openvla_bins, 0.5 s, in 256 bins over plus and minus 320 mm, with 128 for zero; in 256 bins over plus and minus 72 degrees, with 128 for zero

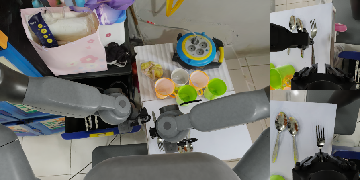R 100 184 909, -2 26 96, -98 18 -7, 7. L 44 122 894, 39 26 88, -91 27 32, 21. Camera 976, 0 -36 -93

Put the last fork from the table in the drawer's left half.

128 128 128 128 128 128 0 139 130 135 128 128 129 91
